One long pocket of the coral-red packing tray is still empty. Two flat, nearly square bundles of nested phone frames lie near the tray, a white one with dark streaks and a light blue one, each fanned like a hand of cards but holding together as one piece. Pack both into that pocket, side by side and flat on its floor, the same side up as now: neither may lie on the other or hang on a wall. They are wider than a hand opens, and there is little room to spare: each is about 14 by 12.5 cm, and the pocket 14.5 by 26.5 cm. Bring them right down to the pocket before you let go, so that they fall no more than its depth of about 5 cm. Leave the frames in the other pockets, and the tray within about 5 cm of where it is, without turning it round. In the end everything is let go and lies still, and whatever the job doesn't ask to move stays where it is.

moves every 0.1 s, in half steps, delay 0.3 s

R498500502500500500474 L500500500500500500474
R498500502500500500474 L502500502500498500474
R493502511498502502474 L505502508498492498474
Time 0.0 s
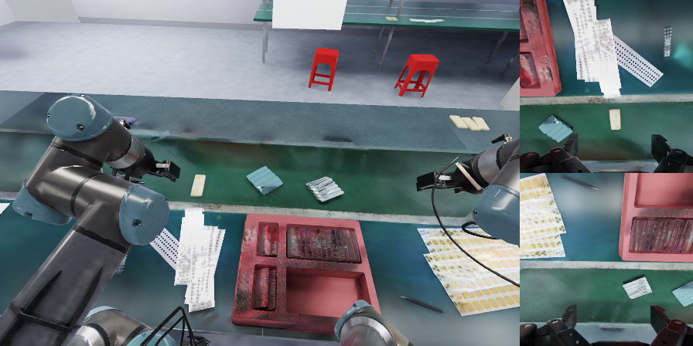C545 R610621357504587549400501507088 L429625371502589545400498509088

R487502519496504502490 L509502511498486494490
R474510536492510507486 L518508525495474490488
R464514553488514507500 L524514534493464486500
R445528576485518511500 L537526550491448481500
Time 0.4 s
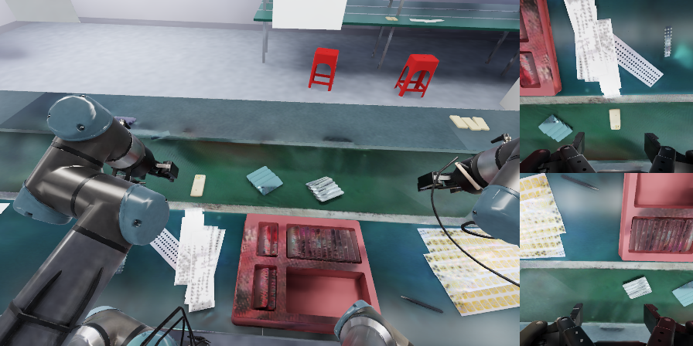C545 R609621358504587549400500507061 L430625371502589545400498507061

R431540597481522513500 L546538563488436477500
R414560618477526516500 L558556578486424473500
R401574635475530518500 L566570590484416469500
R390592648473532518500 L573586597484410467500
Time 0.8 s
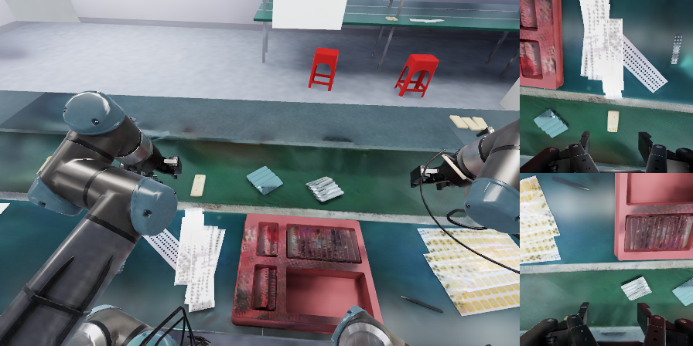C545 R606623363503589545401498512061 L432627375501590543400504494062

R382606656471534518500 L577600603482406465500
R377620663471534518500 L581612605482404465500
R375628665471534520500 L582620607481404463500
R375634665471534520500 L584624607481402463500
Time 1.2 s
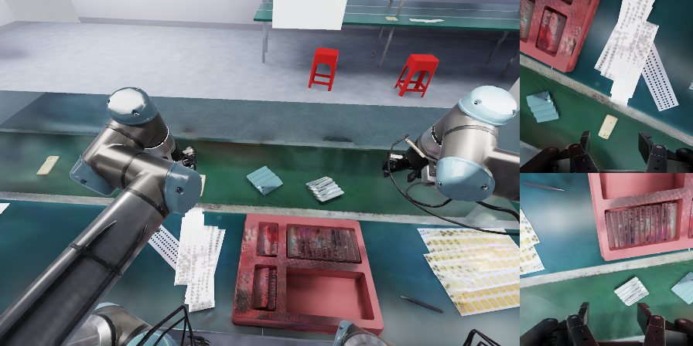C545 R595631379501594535403492524061 L439635385498593536409514460062

R375638665471534520500 L584628607481402463500
R375640665471534520500 L582630609481402463500
R375640665471534520500 L582630609482402465500
R373640665471534520500 L582632609482402465500
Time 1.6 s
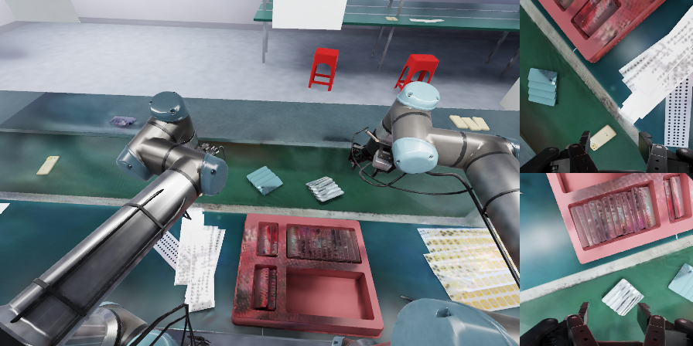C545 R581646398497597524409488539061 L449649398500596529435522427062

R373640663471534520500 L582632609482402465500
R375642663469534520500 L582632609481402463500
R375642663469534520500 L582632609481402463500
R375642663469534520500 L582630609482404465500
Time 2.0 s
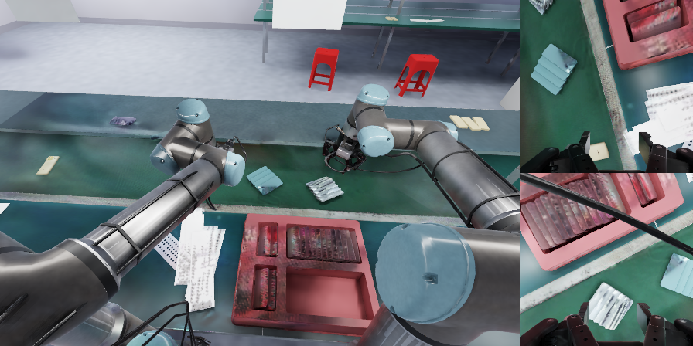C545 R566662418491599513416486553061 L459664410504598522473522406062

R375642663471534520500 L582630609482406465500
R377638661473530518500 L582628609484414469500
R377634661475528516500 L580624609484422471500
R384624650481522513500 L575616603486436475500
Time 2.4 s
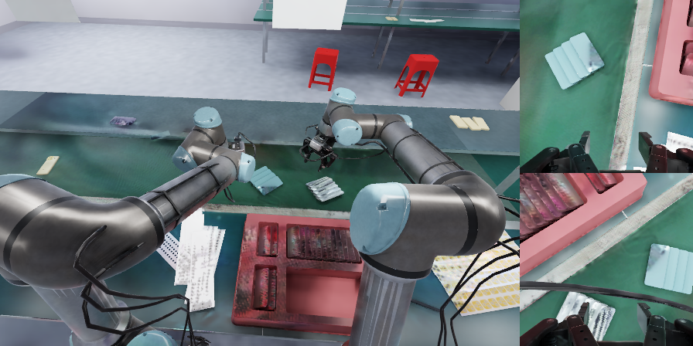C545 R550680441483599501427487567061 L470682425512598517521514403062

R389616642483518511500 L571606597489448479500
R404600623488514507500 L562592584493462484500
R417586606492510505500 L553578573495474490500
R435568581494506502500 L542560557498484494500
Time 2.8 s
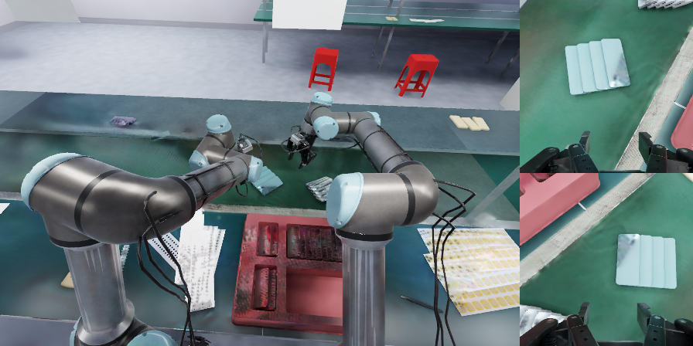C545 R536696460476597494436489576061 L480696438518597515550504414062

R450552562 L535546544498492496500
R467536540 L524530530
R478524526 L515520519
R487516513 L511512511
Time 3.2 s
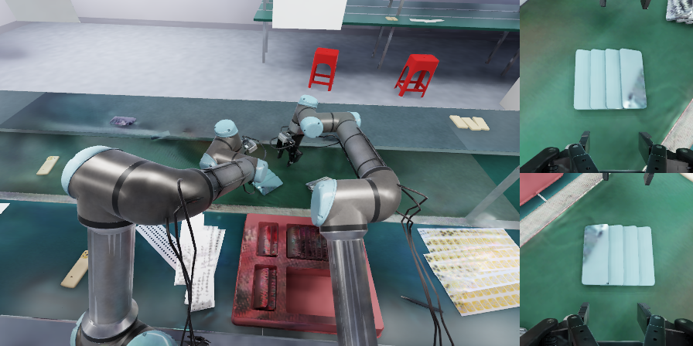C545 R527704471474596492439490579061 L485705445520597515559501419062

R492510507 L506506506
R494506502 L504504504
R496504500 L502502502
R496504500
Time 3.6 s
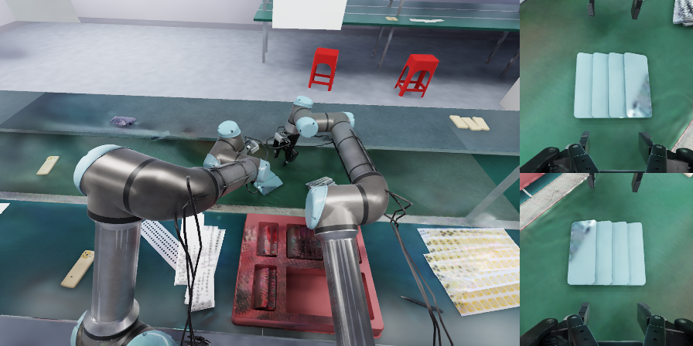C545 R524707475474596492439491579061 L487708448521597515560500420062

R498504500
hold
hold
hold
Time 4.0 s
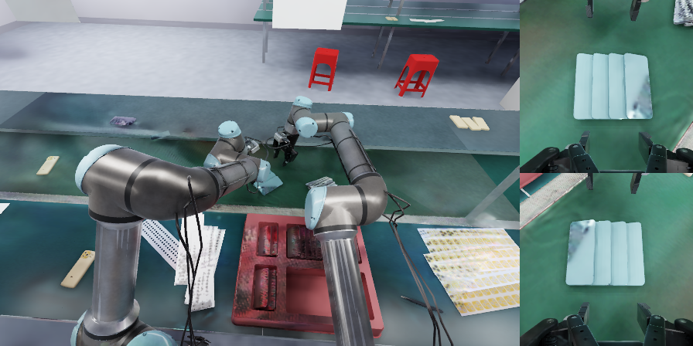C545 R524708476474596491439491579061 L487708448521597515560499420062

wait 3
R498504496 L502506500
R496510494 L502512498
R493530490 L504536496
R491544489498500498500 L503560492
R491562489 L503580492
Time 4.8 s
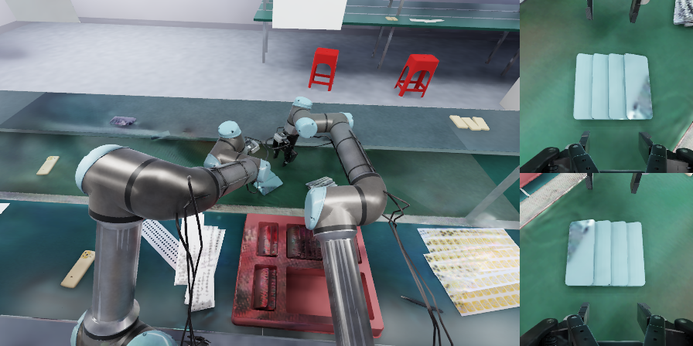C545 R523709475474596491439491579061 L488708448521597515560500420062

R493578490 L504592494
R493576492 L506588498
R491574493 L506580502
R489556491 L508558505
